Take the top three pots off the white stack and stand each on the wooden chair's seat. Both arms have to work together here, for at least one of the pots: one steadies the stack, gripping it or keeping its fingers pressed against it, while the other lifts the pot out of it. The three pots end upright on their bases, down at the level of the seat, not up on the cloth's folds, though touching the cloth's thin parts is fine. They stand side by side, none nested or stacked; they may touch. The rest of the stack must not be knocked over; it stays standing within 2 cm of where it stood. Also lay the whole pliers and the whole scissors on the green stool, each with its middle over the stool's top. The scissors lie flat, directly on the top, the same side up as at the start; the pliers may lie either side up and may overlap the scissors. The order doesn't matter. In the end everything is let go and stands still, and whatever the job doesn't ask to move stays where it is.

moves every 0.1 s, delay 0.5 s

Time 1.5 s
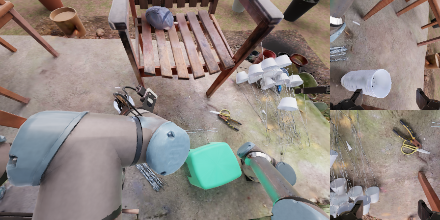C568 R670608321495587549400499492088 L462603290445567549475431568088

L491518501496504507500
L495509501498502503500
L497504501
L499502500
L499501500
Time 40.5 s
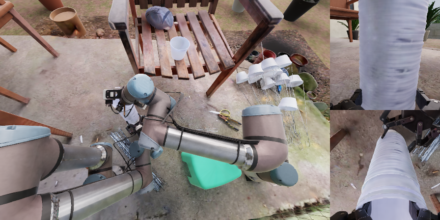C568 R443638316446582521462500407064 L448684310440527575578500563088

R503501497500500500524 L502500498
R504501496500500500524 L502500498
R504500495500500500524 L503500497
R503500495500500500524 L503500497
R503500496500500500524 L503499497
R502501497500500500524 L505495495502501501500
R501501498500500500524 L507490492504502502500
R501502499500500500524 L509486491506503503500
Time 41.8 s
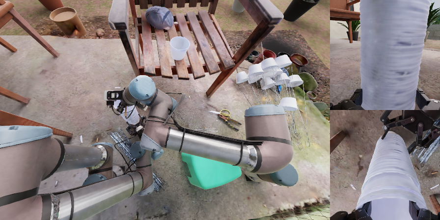C568 R445639315446582521462499407064 L449683309440526576578500562088

R500501500500500500524 L507481493508504505500
R500501500500500500524 L505480495507504505500
R500501500500500500524 L503479497507504504500
R500501500500500500524 L502478499508504505500
R500501500500500500524 L502476500508504505500
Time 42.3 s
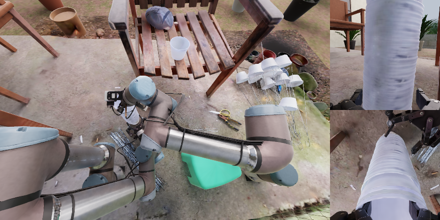C568 R445639315447582521462499407064 L451677306442516580581499559088

R500501500500500500524 L501475500509504505500
R500501500500500500524 L501477500508504505500
R500501500500500500524 L501477500508504505500
R500500500500500500524 L501477500508504505500
R500500500500500500524 L501476500508504505500
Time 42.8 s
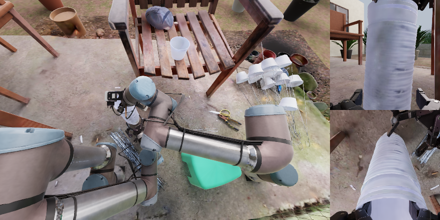C568 R445640315446582521462499407064 L452670304444506583583499556088

R500500500500500500524 L502475500508504505500
R500500500500500500524 L502475501508504505500
R500500500500500500524 L502477501508504505500
R500500500500500500524 L501478501507503505500
R500500500500500500524 L501480500507503505500
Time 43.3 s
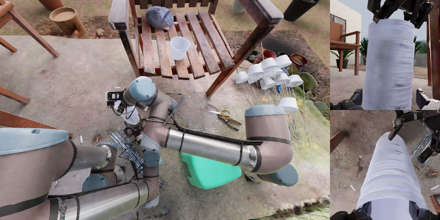C568 R445640315446582521462499407064 L452664304447497585585499553088

R500500500500500500524 L501481500506503504500
R500500500500500500524 L501482500506503504500
R500500500500500500524 L501484500505503503500
R500500500500500500524 L501485500505503503500
R500500500500500500524 L501487500504502503500
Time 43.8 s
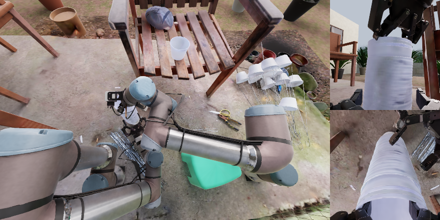C568 R445640315446582521462499407064 L452656305451486586587500550088

R500500500500500500524 L501488500504502503500
R500500500500500500524 L501490500504502502500
R500500500500500500524 L501491500503502502500
R500500500500500500524 L501492500503501502500
R500500500500500500524 L501492500503501501500
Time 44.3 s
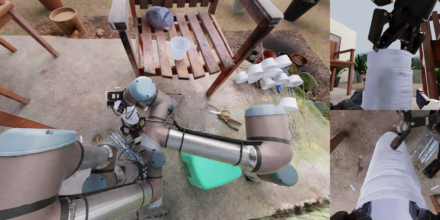C568 R445640315446582521462499407064 L452651304454479586588500547088

R500500500500500500524 L501493500
R500500500500500500524 L501493500502501501500
R500500500500500500524 L500494500
R500500500500500500524 L500495500502501501500
R500500500500500500524 L500495500
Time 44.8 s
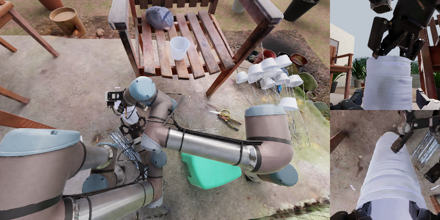C568 R445640315446582521462499407064 L452648304456475586589501546088

R500500500500500500524 L500496500
R500500500500500500524 L500496500502501501500
R500500500500500500524 L500496500
R500500500500500500524 L500496500
R500500500500500500524 L500495500501500502500
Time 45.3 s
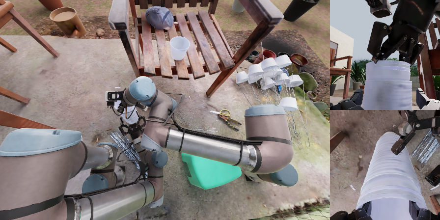C568 R445640315446582521462499407064 L452646304457473586589501545088

R500500500500500500524 L500495500501500502500
R500500500500500500524 L500495500
R500500500500500500524 L500496500502500501500
R500500500500500500524 L500497500
R500500500500500500524
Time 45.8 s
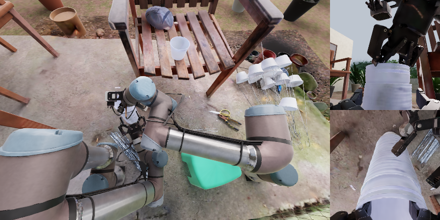C568 R445640315446582521462499407064 L452645304458471586590501544088

R500500500500500500524
R500500500500500500524
R500500500500500500524
R500500500500500500524
R500500500500500500524
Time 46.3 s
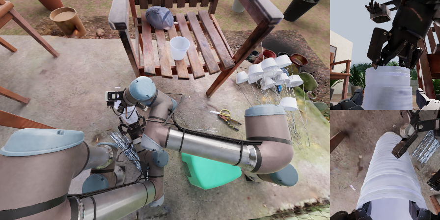C568 R445640315446582521462499407064 L452644304459470586590502544088

R500500500500500500524
R500500500500500500524 L500494501501500501500
R500500500500500500524 L499488502503500502500
R500500500500500500524 L499482503505501502500
R500500500500500500524 L499482502505501502500
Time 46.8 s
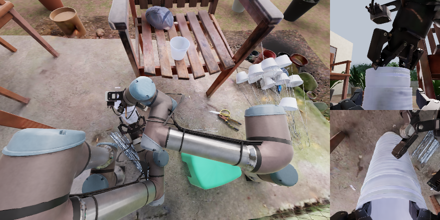C568 R445640315446582521462499407064 L452643304459469585590501544088

R500500500500500500524 L498480503506500503500
R500500500500500500524 L498480503506500503500
R500500500500500500524 L498479503506500503500
R500500500500500500524 L498479503506500503500
R500500500500500500524 L499480503505500503500
R500500500500500500524 L499484502504500502500
R500500500500500500524 L498488504503500502500
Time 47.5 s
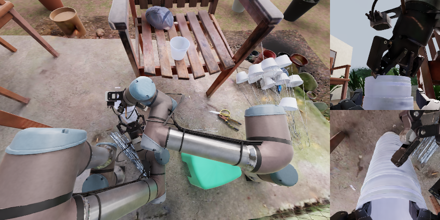C568 R445640315446582521462499407064 L452639305460464584590501544088

R500500500500500500524 L497491506
R500500500500500500524 L496493508
R500500500500500500524 L497496507
R500500500500500500524 L497498508
R500500500500500500524 L497499508
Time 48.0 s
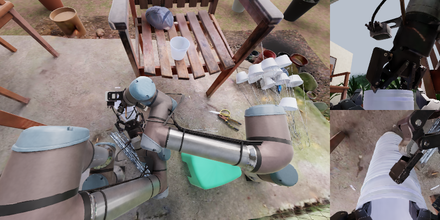C568 R445640315446582521462499407064 L451633306461458582590502544088

R500500500500500500524 L497500508
R500500500500500500524 L497500507
R500500500500500500524 L497500507
R500500500500500500524 L497500506
R500500500500500500524 L498500505
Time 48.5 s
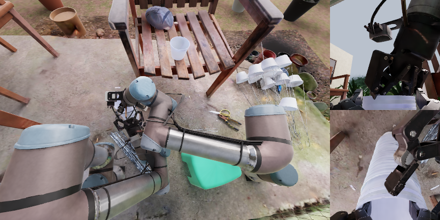C568 R445640315446582521462499407064 L450631308461457581590502544088

R500500500500500500524 L499500503501500500491
R500500500500500500524 L499500502501500500491
R500500500500500500524 L500501501501500500491
R500500500500500500524 L500500501
R500500499500500500524 L500500501500500500493
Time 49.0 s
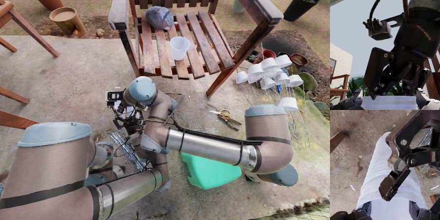C568 R445640315446582521462499407064 L449631310461457581590502544088

R500500499500500500524 L499500501500500500493
R500499499500500500524 L499500500500500500493
R500498499500500500524
R500497499500500500524
R500496499500500500524
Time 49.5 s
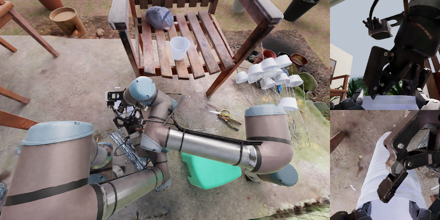C568 R445640315447582521462499408064 L449631311461456581590501544086

R500496499500500500524
R500495499500500500524
R500494499500500500524
R500494499500500500524
R500494499500500500524
R500494499500500500524
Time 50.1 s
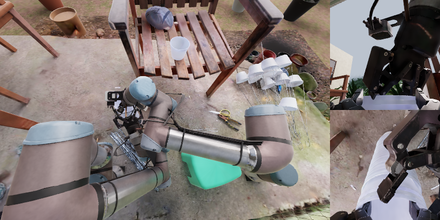C568 R445640315447582522462499408064 L449631311461456581590501544086

R500494499500500500524
R500494499500500500524
R499494498500500500524
R499494498500500500524
R499495499500500500524
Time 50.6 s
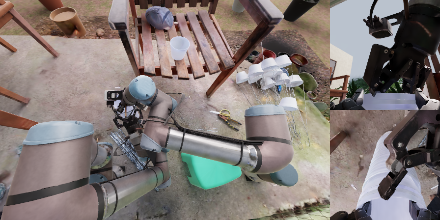C568 R445639315447582522462500408064 L449631311461456581590501544085

R500497499500500500524
R500498500500500500524
R500499500500500500524
R500499500500500500524
R500500500500500500524 L500502500
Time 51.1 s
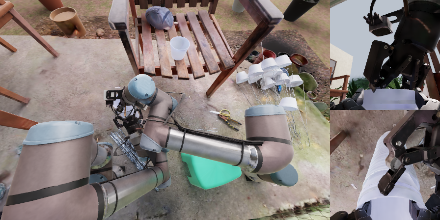C568 R445637315447582522462500408064 L449631311461456581590501544085

R500500500500500500524 L501503500
R500500500500500500524 L501503499500500500514
R500500500500500500524 L502503498
R500500500500500500524 L503502496
R500500500500500500524 L503501495
R500500500500500500524 L504500492
R500500500500500500524 L504499491
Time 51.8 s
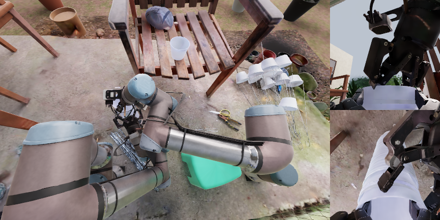C568 R445637315447582522462500408064 L449631311461456581590501544085

R500500500500500500524 L506501487
R500500500500500500524 L507502485499500499500
R500500500500500500524 L508504483
R500500500500500500524 L506504486
R500500500500500500524 L505507490498500499500
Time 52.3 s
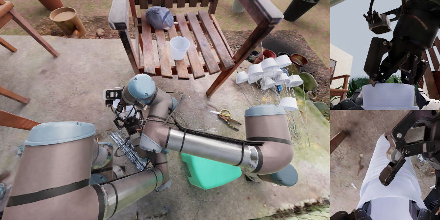C568 R445637315447582522462500408064 L450632310461456581590502544088

R500500500500500500524 L503509494497500499500
R500500500500500500524 L502511496496500498500
R500500500500500500524 L501512498496500498500
R500500500500500500524 L501513499496500498500
R500500500500500500524 L500512499496500498500
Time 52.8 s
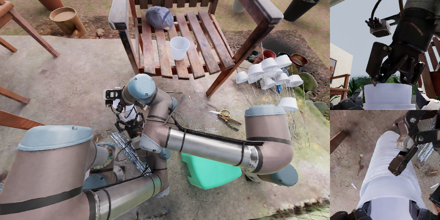C568 R445637315447582522462500408064 L451633306461457581590502544088

R500500500500500500524 L500511500497500498500
R500500500500500500524 L500510500497500498500
R500500500500500500524 L500509500497500498500
R500500500500500500524 L501508500
R500500500500500500524 L501507500
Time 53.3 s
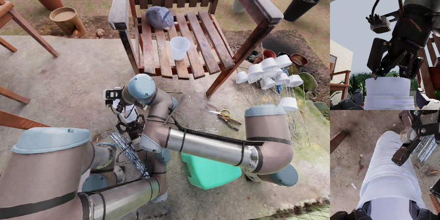C568 R445637315447582522462500408064 L452636304460461583590502544088

R500500500500500500524 L501506500498501499500
R500500500500500500524 L500505500
R500500500500500500524 L500505500
R500500500500500500524 L500505500498500499500
R500500500500500500524 L500504500
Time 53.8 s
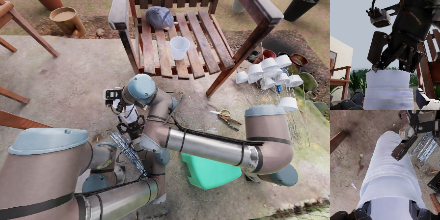C568 R445637315447582522462500408064 L452639304459464584590502544088

R500500500500500500524 L500504500
R500500500500500500524 L500504500
R500500500500500500524 L500504500499500499500
R500500500500500500524 L501504500
R500500500500500500524 L501504500498500499500
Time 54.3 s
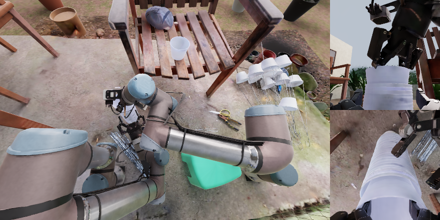C568 R445637315447582522462500408064 L452641304460466585590502544088

R500500500500500500524 L501504500
R500500500500500500524 L500504500
R500500500500500500524 L500503500
R500500500500500500524 L500502500
R500500500500500500524
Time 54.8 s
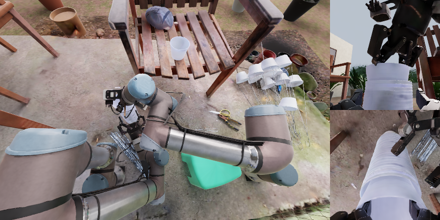C568 R445637315447582522462500408064 L452642305459467585590502544088

R500500500500500500524
R500500500500500500524
R500500500500500500524
R500494500500500500524
R500488500500500501524
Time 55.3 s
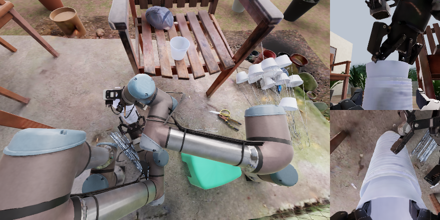C568 R445637315447582522462500408064 L452643305459469586590502544088

R500482500500500501524
R500478500501500501524
R500476500501500501524
R500476500501500501524
R500476500501500500524
R500476500500500500524
R500476500500500500524
R500477500500500500524
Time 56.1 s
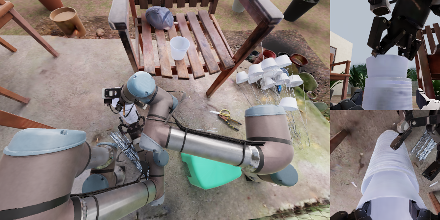C568 R445633315446581522462500408064 L452644305459469586590502544088

R499479500500500500524
R499480500500500500524
R499486500500500499524
R499492500500500499524
R500497500500500499524
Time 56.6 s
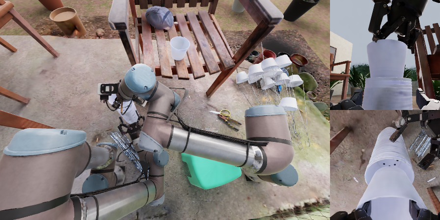C568 R445625315446581522462500408064 L452644305459469586590502544088

R500500500500500499524
R500502501500500500524
R499503501500500500524
R499503501500500500524
R499503501500500500524
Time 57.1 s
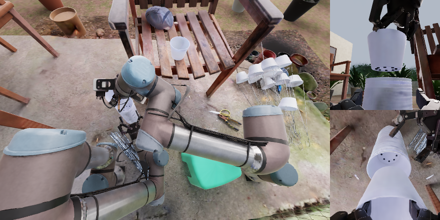C568 R445619315446581522462500408064 L452643305459469586590502544088

R500503500500500500524
R500502500500500500524
R500501500500500500524
R501499500500500500524
R501498500500500500524
R501498500500500500524
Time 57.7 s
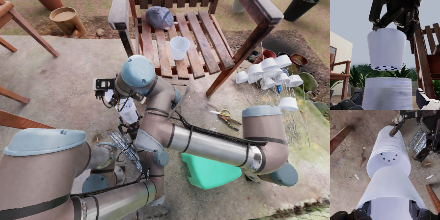C568 R445619315446581522462500408064 L452643305459469586590502544088

R521477512500500500524
R569435535500500500524
R618397553500500500524
R609407548500500500524
R586429535500500500524
R576442526500500500524
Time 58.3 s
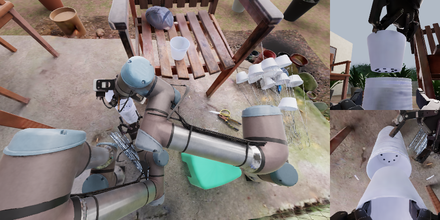C568 R445620315446581522462500408064 L452643305459469586590502544088

R551462516500500500524
R535474510500500500524
R521485505500500500524
R511492502500500500524
R505496501500500500524
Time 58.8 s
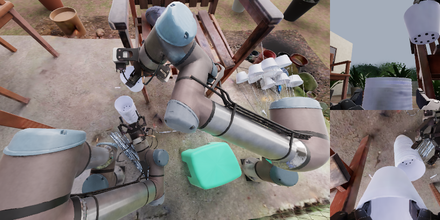C568 R471596328446581522462500408064 L452643305459469586590502544088

R502498500500500500524
R500500500500500500524
R499501500500500500524
R498501500500500500524
R498501500500500500524
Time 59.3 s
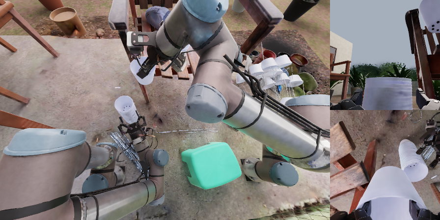C568 R480590331446581523462500408064 L452643305459469586590502544088

R498501500500500500524
R498501500500500500524
R498502500500500500524
R499502500500500500524
R499501500500500500524
R500500500500500500524
R500501500500500500524
R522502529500509500524
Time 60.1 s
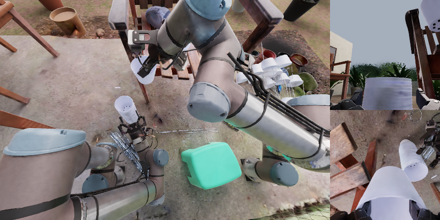C568 R481589331446581523462500408064 L452643305459469586590502544088

R565504579500524500524
R589505604500533500524
R581501591500529500524
R560500564500521500524
R536499536500512500524
R519498518500506501524
R510497508500503501524
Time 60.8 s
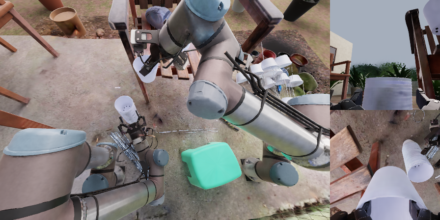C568 R485591338448581526455500411064 L452643305459469586590502544088

R505497503500501501524
R501498500500500500524
R498498498500499500524
R497499497500499500524
R497500497500499500524
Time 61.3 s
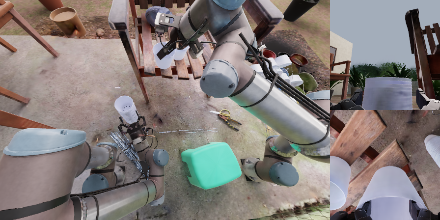C568 R502591357455581537437500422064 L452643305459469586590502544088

R497501497500499500524
R497501497500499500524
R498501499500499500524
R499501500500500500524
R499501501500500500524
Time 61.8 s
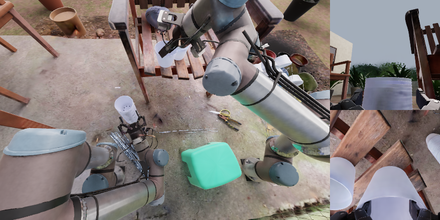C568 R503590358455581537436500423064 L452643305459469586590502544088

R500501501500500500524
R500501501500500500524
R500501501500500500524
R502503501500500500524
R503505501500500500524
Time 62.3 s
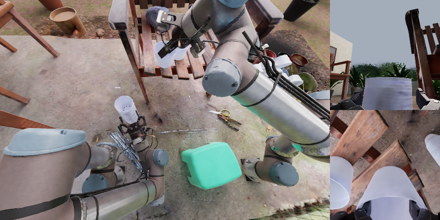C568 R502590357454581537437500422064 L452643305459469586590502544088

R504507501500500499524
R504507500500500500524
R504505500500500500524
R504505500500500500524
R504505500500500500524
R504504499500500500524
R504503499501500500524
R504503499501500500524
R503502500501500500524
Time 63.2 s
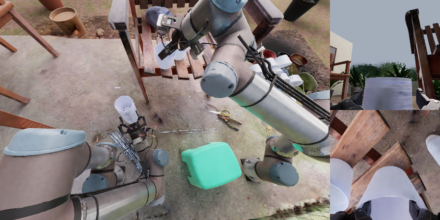C568 R502593358454581536437500422064 L452643305459469586590502544088

R503502500500500500524
R503502500500500500524
R503501499500500500524
R503501499500500500524
R502501499500500500524
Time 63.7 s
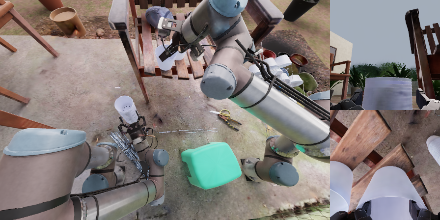C568 R503595358454581537437500422064 L452643305459469586590502544088

R502501499500500500524
R502501500500500501524
R502501500500500501524
R502501500500500501524
R502501499500501500524
